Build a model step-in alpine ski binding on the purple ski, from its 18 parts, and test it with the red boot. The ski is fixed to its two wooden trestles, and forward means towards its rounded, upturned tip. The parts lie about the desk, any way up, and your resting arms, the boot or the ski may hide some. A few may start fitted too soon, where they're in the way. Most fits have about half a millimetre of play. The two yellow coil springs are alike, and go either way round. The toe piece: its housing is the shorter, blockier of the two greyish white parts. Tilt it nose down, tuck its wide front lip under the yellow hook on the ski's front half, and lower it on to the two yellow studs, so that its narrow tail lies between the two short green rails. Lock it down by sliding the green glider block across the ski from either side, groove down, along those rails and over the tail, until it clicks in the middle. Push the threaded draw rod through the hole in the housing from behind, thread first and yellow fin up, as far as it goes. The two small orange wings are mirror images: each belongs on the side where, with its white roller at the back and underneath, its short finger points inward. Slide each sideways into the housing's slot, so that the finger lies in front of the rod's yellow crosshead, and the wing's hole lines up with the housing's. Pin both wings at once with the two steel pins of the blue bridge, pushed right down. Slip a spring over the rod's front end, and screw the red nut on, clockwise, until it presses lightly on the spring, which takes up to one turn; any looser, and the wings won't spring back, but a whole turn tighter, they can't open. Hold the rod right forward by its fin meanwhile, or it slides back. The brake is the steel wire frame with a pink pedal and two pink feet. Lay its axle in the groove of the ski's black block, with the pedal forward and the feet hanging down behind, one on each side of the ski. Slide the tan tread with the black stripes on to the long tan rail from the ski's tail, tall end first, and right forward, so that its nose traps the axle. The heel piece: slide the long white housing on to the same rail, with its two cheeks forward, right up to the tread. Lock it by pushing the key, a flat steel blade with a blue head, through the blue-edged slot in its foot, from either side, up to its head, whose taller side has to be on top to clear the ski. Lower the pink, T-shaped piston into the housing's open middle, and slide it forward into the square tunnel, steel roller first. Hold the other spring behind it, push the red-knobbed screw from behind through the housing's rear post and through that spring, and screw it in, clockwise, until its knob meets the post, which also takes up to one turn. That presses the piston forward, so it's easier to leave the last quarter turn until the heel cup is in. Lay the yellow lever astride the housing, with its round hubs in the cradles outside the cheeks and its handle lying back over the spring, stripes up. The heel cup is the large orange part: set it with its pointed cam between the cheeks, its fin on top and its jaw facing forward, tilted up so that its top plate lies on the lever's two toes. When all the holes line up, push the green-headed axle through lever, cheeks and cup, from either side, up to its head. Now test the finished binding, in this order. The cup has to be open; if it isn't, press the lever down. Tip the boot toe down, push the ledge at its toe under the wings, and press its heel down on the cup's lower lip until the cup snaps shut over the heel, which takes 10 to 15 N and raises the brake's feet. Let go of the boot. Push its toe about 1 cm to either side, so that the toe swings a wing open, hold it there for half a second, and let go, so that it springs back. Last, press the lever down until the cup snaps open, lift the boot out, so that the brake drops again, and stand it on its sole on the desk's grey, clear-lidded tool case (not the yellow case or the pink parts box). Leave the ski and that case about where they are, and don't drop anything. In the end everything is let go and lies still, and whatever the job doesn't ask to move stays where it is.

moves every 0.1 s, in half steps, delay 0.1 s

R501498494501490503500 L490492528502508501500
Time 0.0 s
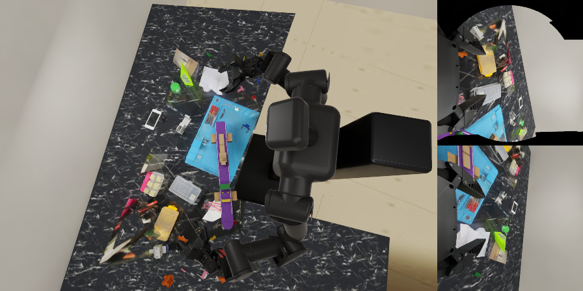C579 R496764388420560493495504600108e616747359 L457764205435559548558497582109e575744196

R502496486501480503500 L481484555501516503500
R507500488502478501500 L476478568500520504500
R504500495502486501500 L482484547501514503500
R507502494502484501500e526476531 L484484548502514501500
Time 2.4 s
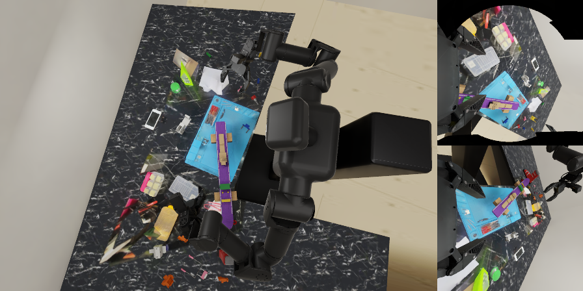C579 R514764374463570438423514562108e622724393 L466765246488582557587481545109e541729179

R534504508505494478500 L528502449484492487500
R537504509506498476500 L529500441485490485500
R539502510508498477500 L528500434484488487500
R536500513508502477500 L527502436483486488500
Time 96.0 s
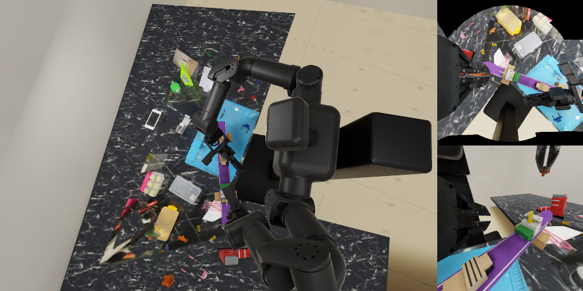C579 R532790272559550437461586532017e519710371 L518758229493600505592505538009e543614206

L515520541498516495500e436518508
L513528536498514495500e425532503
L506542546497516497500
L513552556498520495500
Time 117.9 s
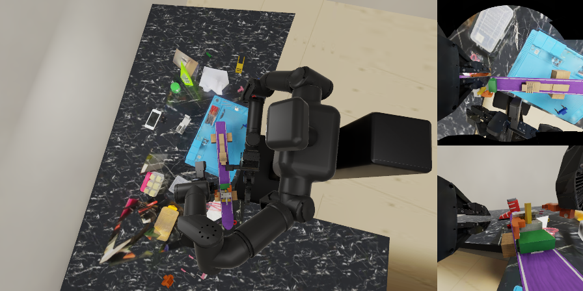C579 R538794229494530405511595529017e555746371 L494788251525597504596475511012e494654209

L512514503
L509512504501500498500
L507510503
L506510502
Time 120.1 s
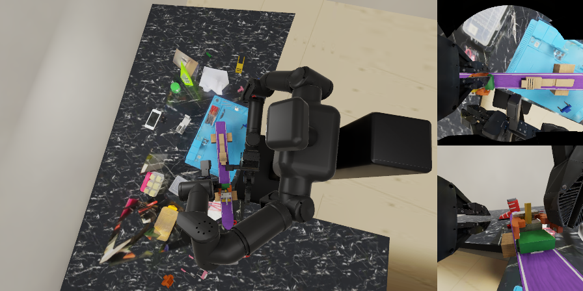C579 R538794229494530405511595529017e555746371 L499792252525597504596475508012e493657210

L506500496
L506500496
L506500496
L506500496
L506500496
L506500496
L505500498
L505500498
L505500498
L505500498
L504500500
L504500500
L504500500
L504500500
L504500500
L504500500
hold
L509500499
L513500499
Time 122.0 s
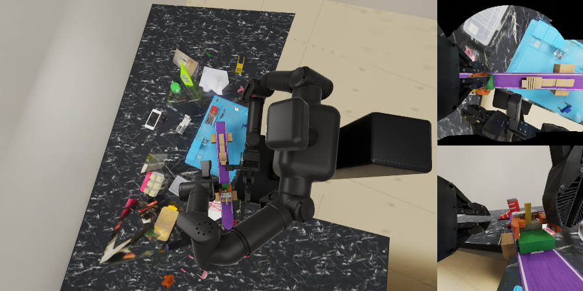C579 R538794229494530405511595529017e555746371 L500792252524597504597475509011e493657210

L516500498
L520500498
L506500501
hold
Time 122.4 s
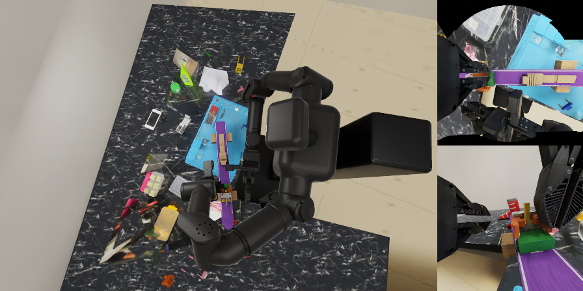C579 R538794229494530405511595529017e555746371 L503792252526596504596474509011e493657210

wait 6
L496500500
L493500501
L494500499
L494500499
L494500499
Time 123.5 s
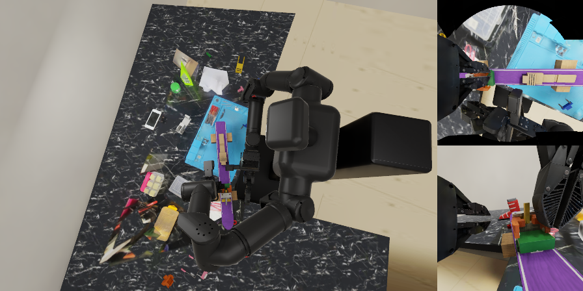C579 R538794229494530405511595529017e555746371 L503792252526596504596474509011e493657210

L496500500
L495500502
L493500501
L494500499
L496500500
L496500500
L496500500
L496500500
L496500500
L496500500
L497500501500500500514
L499500502500500500509
L503500503500500500506
L503500503
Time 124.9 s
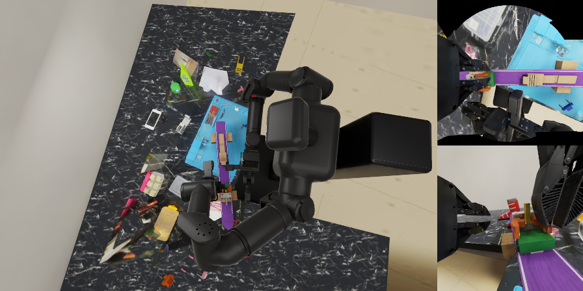C579 R538794229494530405511595529017e555746371 L503792251525597504596474509020e493657210

L503500503
L505500504
L505500504
L505500504
L505500504
L505500504
L503500503
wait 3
R500498511499496513531 L498470499501498498500
R501494522498492525531 L493440495
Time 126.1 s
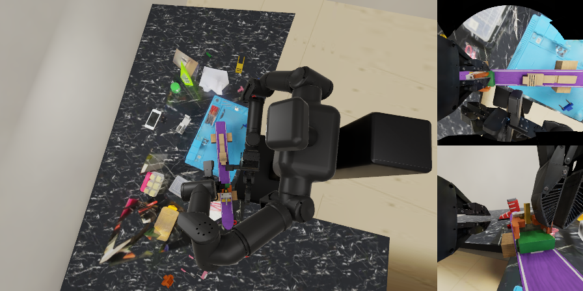C579 R538793229494529404507596529024e554745371 L504790251527596504596473509020e494655209

R501498524499494523522 L484442496
R501498522500494522508 L505448489499492493500
R501496524499492523500 L528444479495484485500
R499496528499494523500 L530442476495482487500
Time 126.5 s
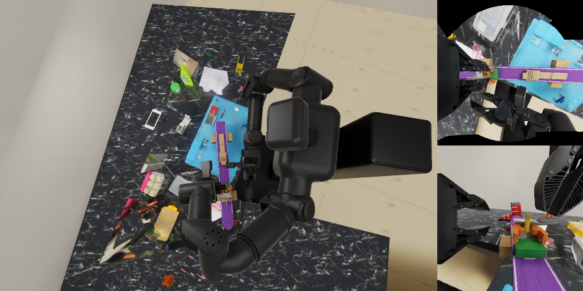C579 R539792234494527404489596527047e554743375 L506778249532595504593467515020e499648205

R500496530499492528500 L540454472496480483500e531486459
R503496534497490532500 L549464466496476479500e528498455
R499498523500494522500 L534480477497484486500
R500500526500494522500 L534490477495484485500
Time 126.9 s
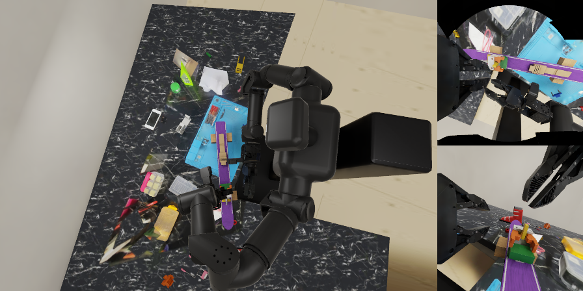C579 R539792239495525403470592525047e554740380 L514771243543590507586457529020e504646198

R500494530497488532500 L552490470495476476500
R499498539498488536500 L558498461494472473500
R499496539496488535500 L555504463493472475500
R503500538497486533500 L557514463493472475500
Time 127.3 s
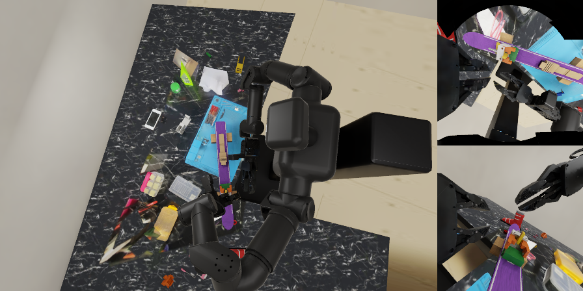C579 R540790245498520402446582518047e554738384 L526770237557581512570444545020e506649192

R500502537497486533500 L559522462493472475500
R496504524498494519500 L539516475494482482500e505532472
R496506524499494517500 L535522478496484483500e501538477
R501502529498488525500 L540534478497480481500
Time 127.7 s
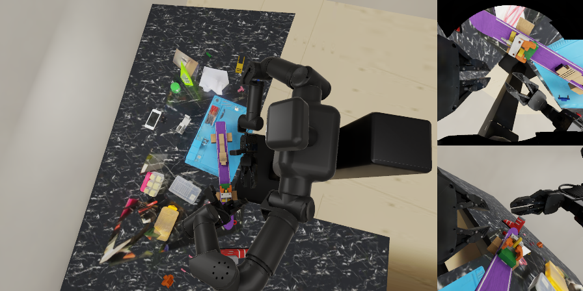C579 R541789250502517402431571511047e554735388 L535774232565573519554437556020e507656187

R495506526500490522500 L541532474494482482500
R494504524498492519500 L534542477495486487500
R498502525498490521500 L532554481497486486500
R499506528500490522500 L538562477496484483500
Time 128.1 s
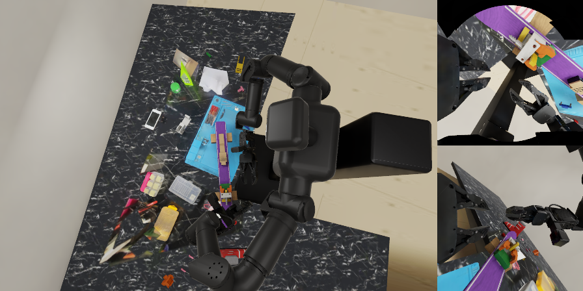C579 R541789255508516402420560504047e553733390 L542782227571566525540433563020e506664185

R497504518501494513500 L524540484496490490500
R496504524498492519500 L510514491
R500502535496484529500 Le505506493
R498508540497482532500
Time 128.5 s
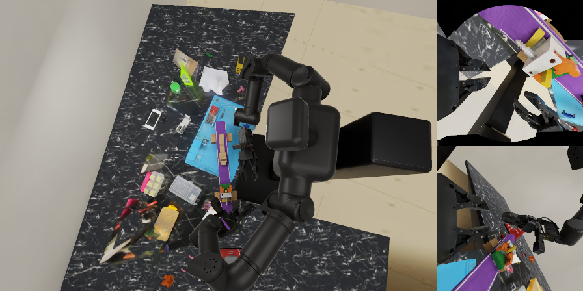C579 R542789260514516402411546495047e553731392 L546787225573563527534433566020e505670184

R496506540497482533500
R498506540497482532500
R498506540497480532500
R496506540497480532500
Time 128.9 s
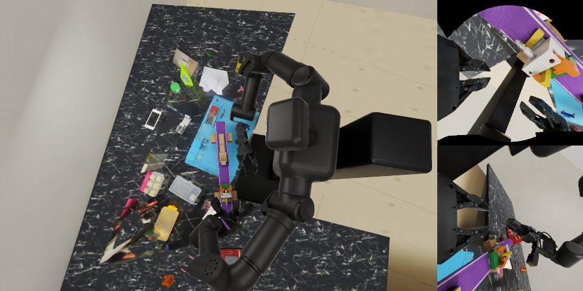C579 R543789267524517404405524480047e552729393 L546787225573563527534433566020e505670184

R496508540497480532500
R496506540497478532500
R494506541498478530500
R493504538498480530500
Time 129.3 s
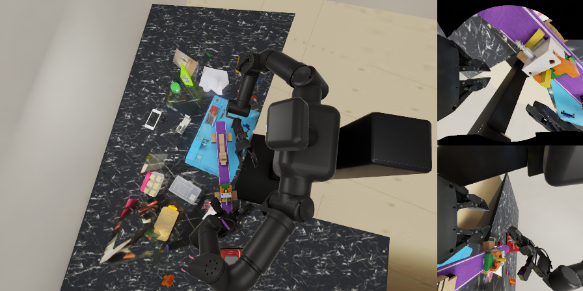C579 R544790275536521409407502464047e550727394 L545787225573563527534433566020e505670184

R495504537497478532500
R496504540497476532500
R493504538500478530500
R493504536500478530500
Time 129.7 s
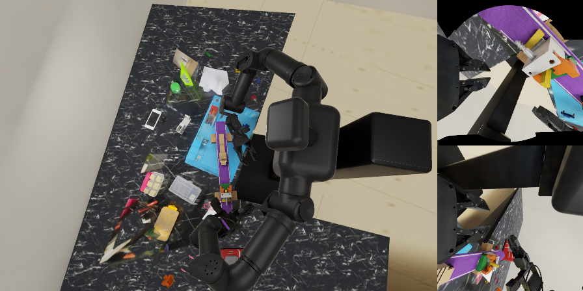C579 R544791283545528416416481449047e547724394 L545787225573563527534433566020e505670184

R495504537498476530500
R494506539501476529500
R495504537501476529500
R495502537500476530500
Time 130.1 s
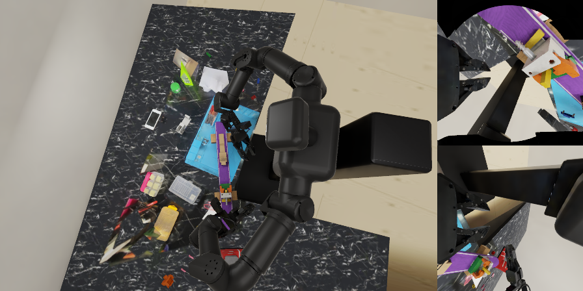C579 R545792291553538424433465435047e544722394 L545787225573563527534433566020e505670184

R494504539500476530500
R494502539501476529500
R494504539501476529500
R495502537501474529500
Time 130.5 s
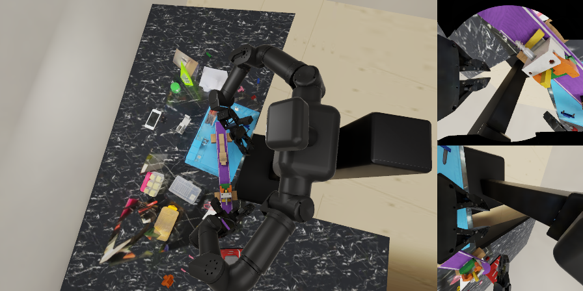C579 R546793299557551435455453424047e542718395 L545787225573563527534433566020e505670184

R495502537503476529500
R495502537503476529500
R497502538503476529500
R497502538503474529500
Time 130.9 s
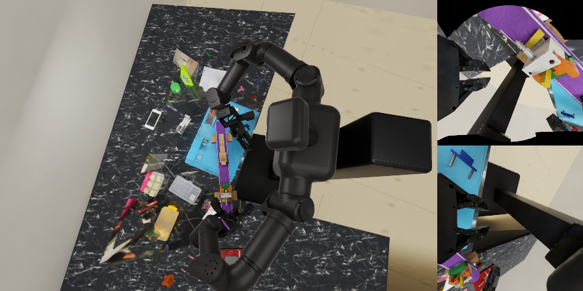C579 R546795307556564447480448417047e541714397 L545787225573563527534433566020e505670184

R497500538504474528500
R497502538504476528500
R497504538503476529500
R499502539503476529500
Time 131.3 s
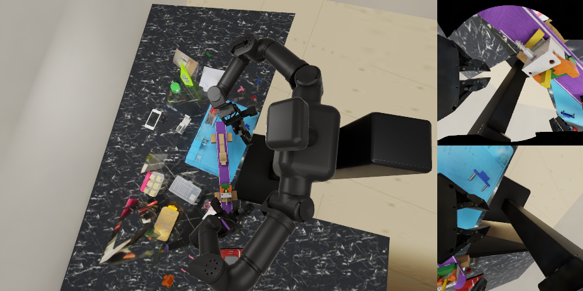C579 R546796315550576459507450414047e542710400 L545787225573563527534433566020e505670184

R498502536505476528500
R498504536505476528500e509474519
R500504537505476530500
R500504541505476528500
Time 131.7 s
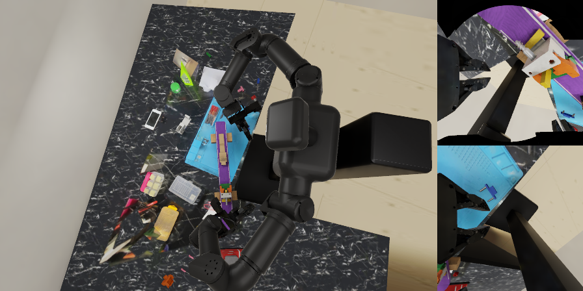C579 R546798323539587471533457416047e545707404 L545787225573563527534433566020e505670184

R501506539505476528500
R497508538506478531500
R501508538507478529500
R505510535505478528500
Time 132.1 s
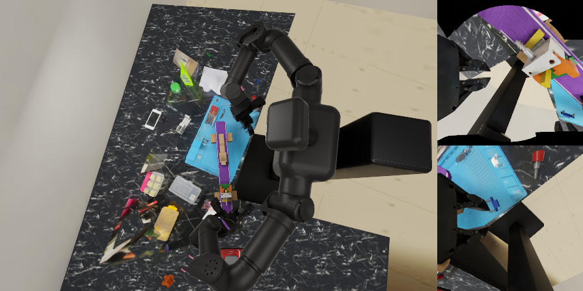C579 R546800331523595481555471422047e550704408 L545787225573563527534433566020e505670184

R505510535505478528500
R507508534504480526500
R507508529504484521500
R508508523504486517500
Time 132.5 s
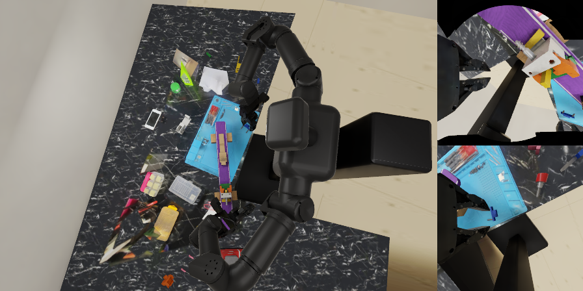C579 R545802338505599486570487430047e557703412 L545787225573563527534433566020e505670184

R508504512503492508500
R509504510502494505500
R503506512502494510500
R507504514501494507500
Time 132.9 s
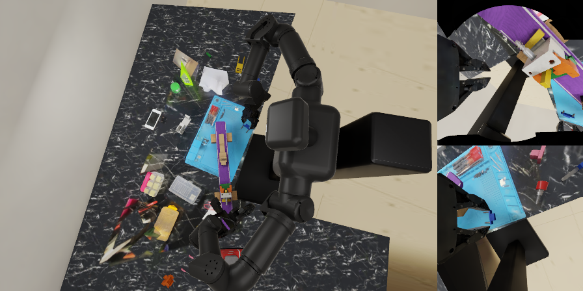C579 R546804341499599489575493434047e560702413 L545787225573563527534433566020e505670184

R506504511501494507500
R503504512503494508500
R507504509502494505500
R504504510501494507500
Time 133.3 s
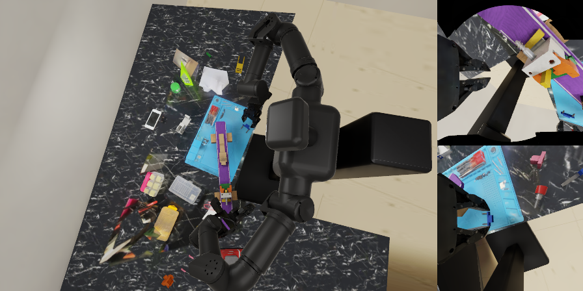C579 R546804343494599489578498437047e563702414 L545787225573563527534433566020e505670184

R503502508
R507502503
hold
Re494494499
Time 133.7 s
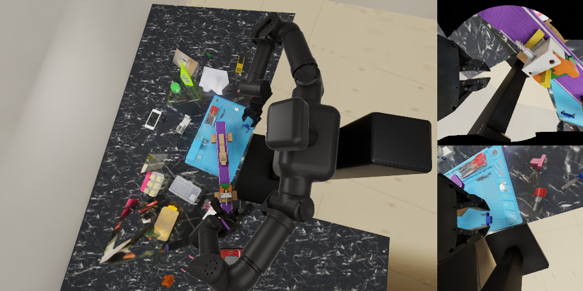C579 R546805344492599490579500439047e565701415 L545787225573563527534433566020e505670184

Re494494499
hold
hold
hold
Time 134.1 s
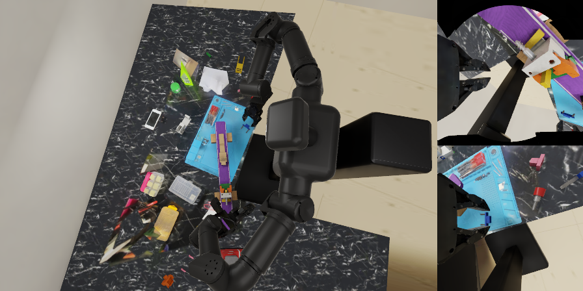C579 R547805344492599490579500438047e564701415 L545787225573563527534433566020e505670184

hold
R498512499
R498522499
R501526503
R503522503
R503518503
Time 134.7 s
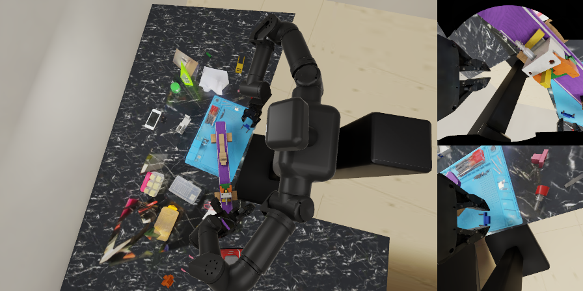C579 R546809344492599489579500439047e564702414 L545787225573563527534433566020e505670184

R503510503
R502510501
R499514502
R502516501
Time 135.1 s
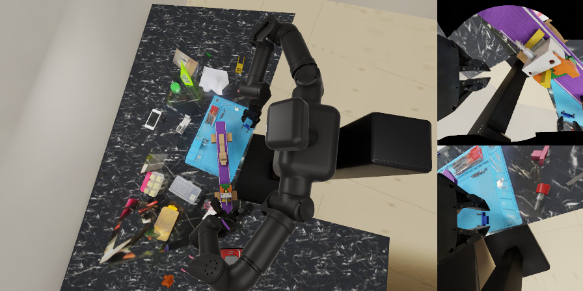C579 R546811344492599489579500439047e563703414 L545787225573563527534433566020e505670184

R502516501
R502510501
R501504503
hold
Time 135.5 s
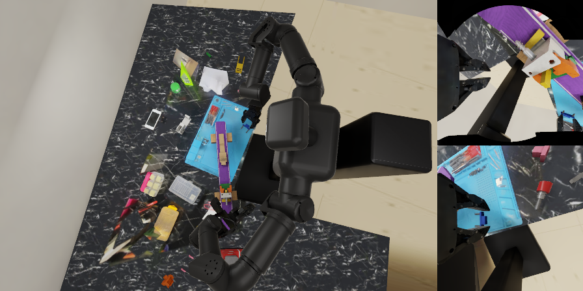C579 R546813343492599489579500439047e563704413 L545787225573563527534433566020e505670184

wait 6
R500500500498500499494
R500500500498500499494
R499500502500500500488
R499500502500500500488
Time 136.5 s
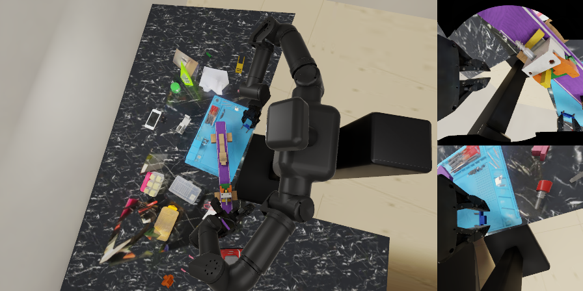C579 R546813344492599489579499439040e563704414 L545787225573563527534433566020e505670184

R499500502500500500488
R499500502502500501488
R497500501502500501488
R501500498500500500488
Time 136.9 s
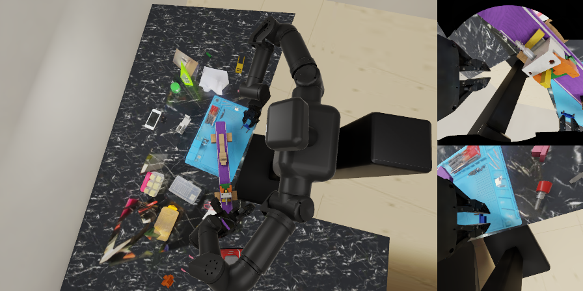C579 R546813344492599489579500439026e563704413 L545787225573563527534433566020e505670184

R500500500500500500488
R500500500500500500494
R500500500500500500494
R500500500500500500494
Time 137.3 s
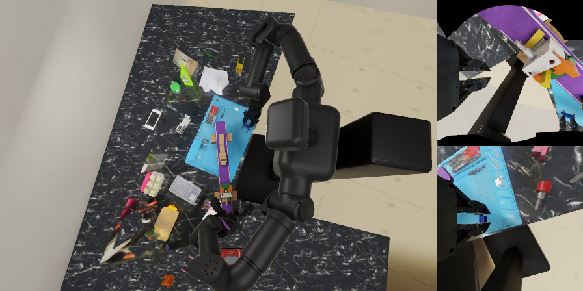C579 R546813344492599489579500439025e563704413 L545787225573563527534433566020e506669184

R500500500500500500504
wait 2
R499474493499504497500 L473490491501506509500
R497448486499508493500 L447480482498512519500
R487442486498506495500 L439474485500512522500
R477454477496510494500 L437474484500512522500
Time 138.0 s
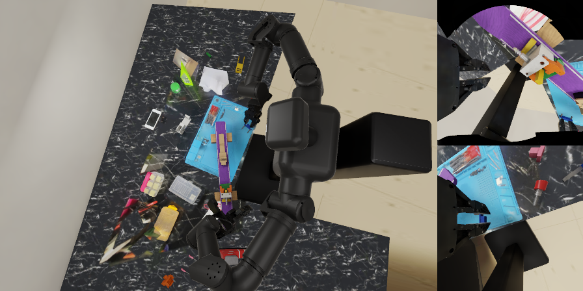C579 R547806342497599489576495435026e561702413 L537784222567571522545438564020e508665183

R477464466495518487500 L436472482500514522500
R475472466495518487500 L440472483498514519500
R475474466494518489500 L440472483498514519500
R479474463495518487500 L437472480500514522500e526472489
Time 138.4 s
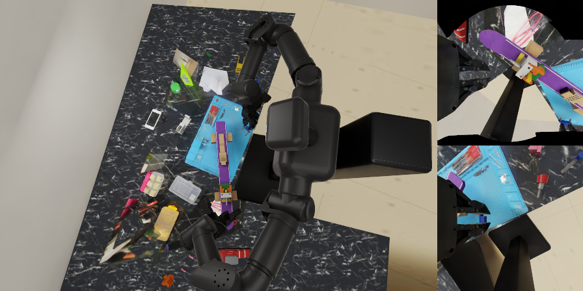C579 R545799334506599484566484426026e556701412 L525779218559580514560446559020e512657182

R477476466495518487500 L442474482500512522500e528476486
R476478464495518487500 L441472486500512522500
R479478463495518485500e463490484 L438470482498514521500
R480480465495516485500e467490486 L442472484498514519500
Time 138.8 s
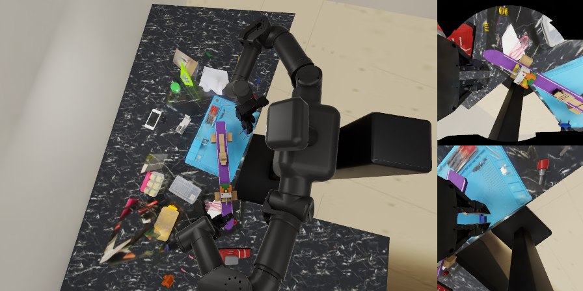C579 R542794326516596479552474419026e550701409 L512774214546588508573457553020e516652181

R481482468495518485500 L442474482498514519500
R483482464495520485500 L439472480500514522500e527484488
R482482466495518487500 L442472484500512520500e527488488
R479480458494520482500 L470484494500506511500
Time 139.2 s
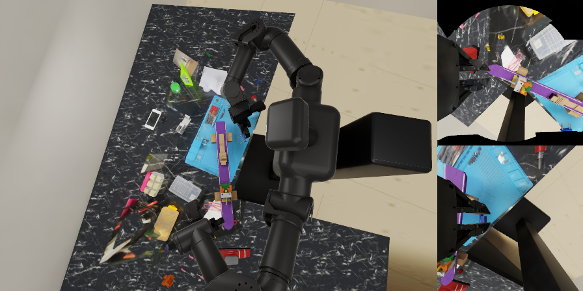C579 R539791319524593472538465414026e545701406 L500769209534594503583468546020e520648180

R478476449494526478500 L493496501
R474476448494528478500
R478478449492526477500
R477478447492526477500
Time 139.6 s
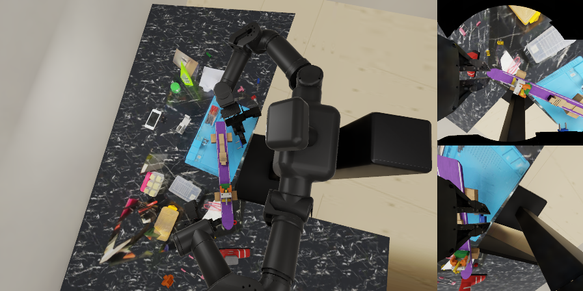C579 R535785308533586462513456411026e541702403 L498769209533595503584470545020e521647180

R480478446492528477500
R481480446492528477500e480500485
R481480446490526476500e481502483
R480480450493526475500
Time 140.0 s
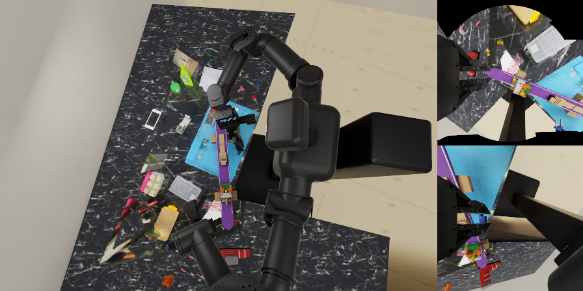C579 R531781297538577449487450414026e537704400 L499769209533594503584470545020e521647180

R479480448493528475500
R484482445492526477500
R482482445490526476500
R482480445491528475500
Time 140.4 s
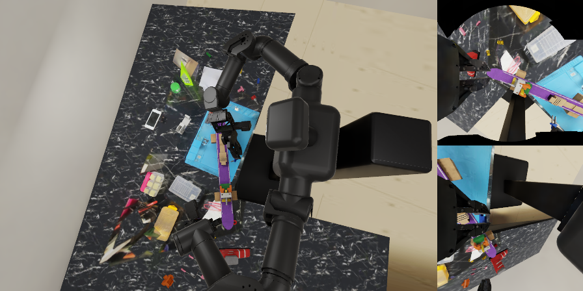C579 R527777286540567437461450423026e536706397 L499769209533594503584470545020e521647180

R482482445493528475500
R483480443490526476500
R486480442490526476500
R484482445491526475500
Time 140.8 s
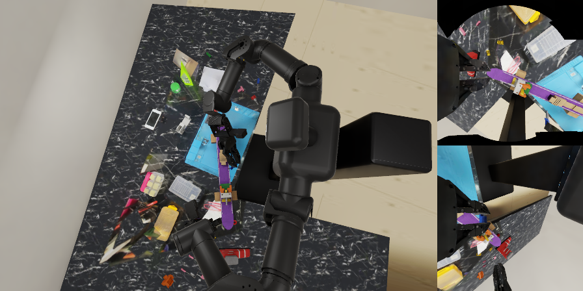C579 R522773274536556425437456436026e535710395 L499769209533594503584470545020e521647180

R487480444491526475500
R485482444491526475500
R487482443490526476500
R486482442490526476500e494516482
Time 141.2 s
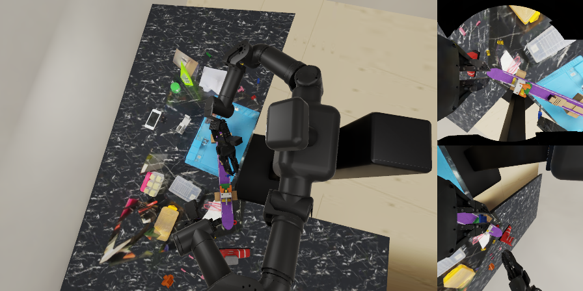C579 R518770263529545415418466454026e535714392 L499769209533594503584470545020e521647180

R489482443491526475500e493516480
R489488445491524475500
R489488445491524475500
R485492444490526476500
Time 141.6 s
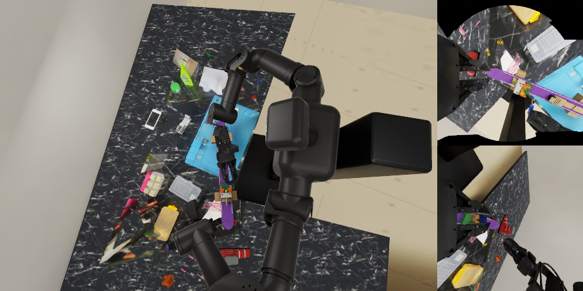C579 R514768252518535408406480474026e535719388 L499769209533594503584470545020e521647180

R487492444490526476500
R497496466494514484500
R498502473496510490500
R490510472497514488500
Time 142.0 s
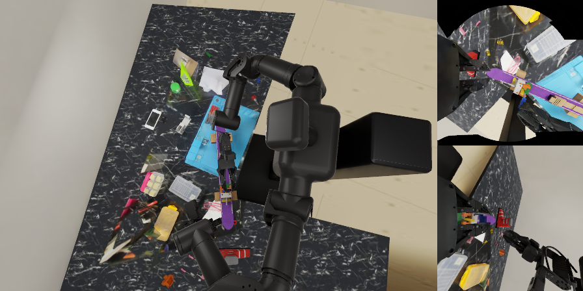C579 R511768244509529405401491488026e536724383 L499769209533594503584470545020e521647180

R495512472495512487500
R494510478496510490500
R497510488498506495500
R500510496
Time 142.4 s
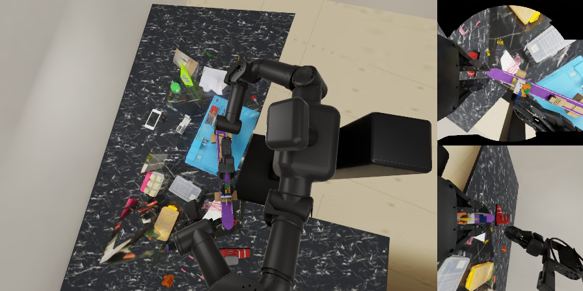C579 R510771240504527404400498495026e537728380 L499769209533594503584470545020e521647180

R498510499
R501508498
R503508497
R503508497
